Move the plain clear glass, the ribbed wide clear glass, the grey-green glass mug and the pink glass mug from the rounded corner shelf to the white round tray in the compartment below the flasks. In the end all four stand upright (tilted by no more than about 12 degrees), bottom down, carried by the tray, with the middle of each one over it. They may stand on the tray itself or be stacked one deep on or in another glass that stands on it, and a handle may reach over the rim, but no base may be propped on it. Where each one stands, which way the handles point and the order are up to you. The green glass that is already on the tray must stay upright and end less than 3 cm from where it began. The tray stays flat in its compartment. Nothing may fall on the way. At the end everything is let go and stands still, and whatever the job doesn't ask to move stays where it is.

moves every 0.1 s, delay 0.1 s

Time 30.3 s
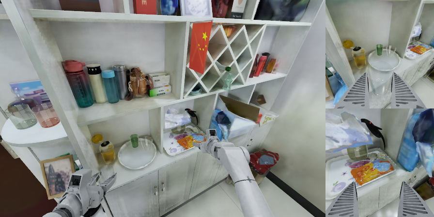C531 R566657414504564576600496498119e553601265 L439641347505555584600500493066e426577192 E500530

L502512569502491501500
L499508570501491501500e523544567
L498506571501491501500e525537569
L500505572502491500500
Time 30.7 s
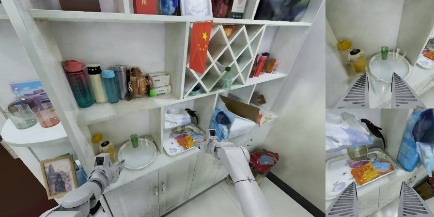C531 R566657414504564576600496498119e553601265 L439649372494555584600501506066e432595216 E500530

L500506571502491500500
L499507569501491500500
L499509565502493501500
L498512560502495501500
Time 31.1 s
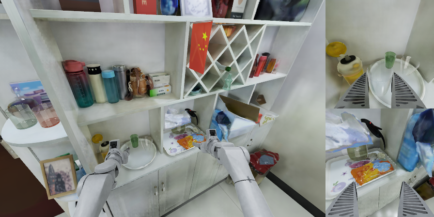C531 R566657415504564576600496498119e553601265 L438656398484555582598501518066e440603242 E500530

L496518551502497500500
L494520546
L492523539
L493523535
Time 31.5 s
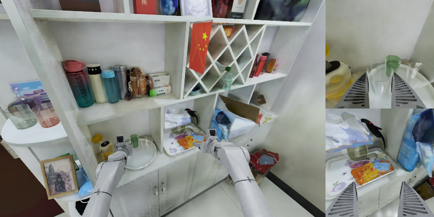C531 R566657415504564576600496498119e553601265 L437666416481555582598500522066e442602261 E500530

L494519523
L496515514
L497512507
L497510504
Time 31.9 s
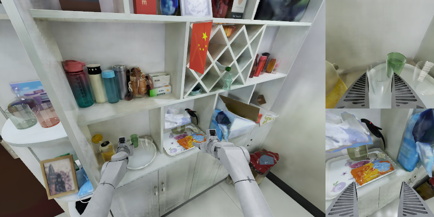C531 R566657415504564576600496498119e553601265 L435675423481554582598500522066e441599271 E500530

L498504503
L498501502
hold
hold
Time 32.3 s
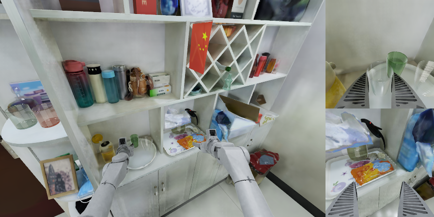C531 R566657415504564576600496498119e553601265 L435677424481553583597500522066e440598273 E500530

hold
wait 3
L498501499499500501515
L498501499499500501515
L499500500500500501511
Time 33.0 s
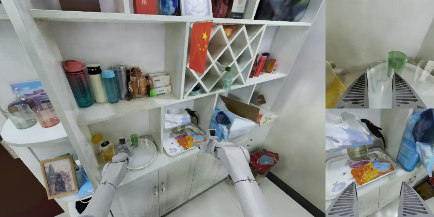C531 R566657415504564576600496498119e553601265 L435677424481554582597500522070e440598273 E500530

L499498501
L499498501
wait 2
L502495493
L503491486
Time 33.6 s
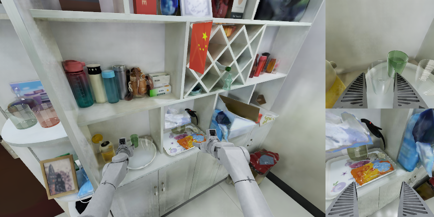C531 R566657415504564576600496498119e553601265 L435676424480553582597501523080e441599272 E500530

L508488469
L512483458
L512482448498502501500
L510481443498503501500
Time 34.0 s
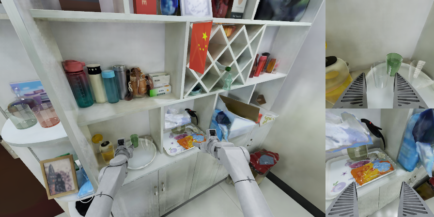C531 R566657415504564576600496498119e553601265 L437668413480552583597501522080e442602258 E500530

L507482437499505500500
L505483434499508500500
L504485431498510500500
L502485430498510499500
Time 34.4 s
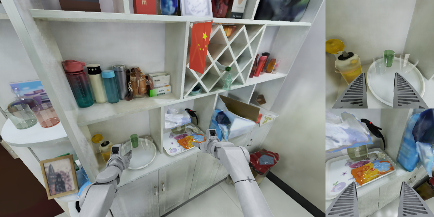C531 R566657414504564576600496498119e553601265 L440658390487552584599502514080e439601233 E500530

L502484430498510500500
L503484430498510500500
L501481431498510499500
L498476434498509499500
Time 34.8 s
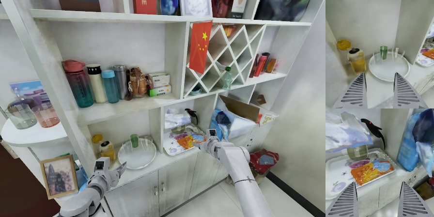C531 R566657414504564576600496498119e553601265 L440650367497553585600502502080e431592210 E500530

L493469439499509500500
L490465443499508500500
L484461449499507499500
L480458455498506499500
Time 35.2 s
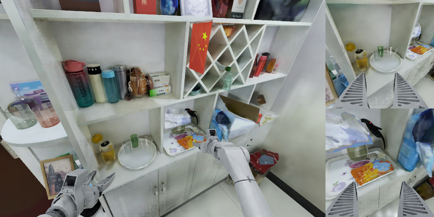C531 R566657414504564576600496498119e553601265 L434634341507553585599503489080e425570185 E500530

L474455464499504499500
L472454471499503498500
L467453479
L466453484
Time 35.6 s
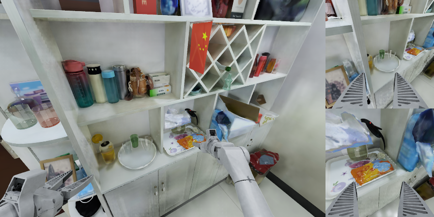C531 R566657414504564576600496498119e553601265 L423617329512553584599503484080e426552174 E500530

L465453488
L465452490
L464452490
L464452490
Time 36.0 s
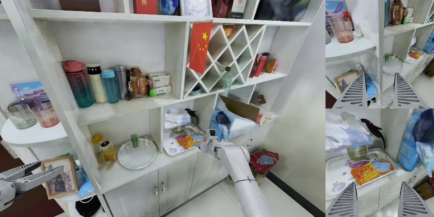C531 R566657414504564576600496498119e553601265 L404593323512553584599503484080e424544172 E500530

L462453493
L460454497
L457459506
L454464513499502499500
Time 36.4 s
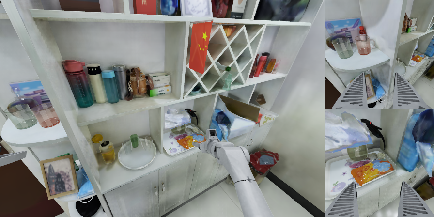C531 R566657414504564576600496498119e553601265 L389575321512553584599503485080e417537174 E500530

L453471524499503499500
L452477533499503499500
L452484541499504500500
L454488545500504500500
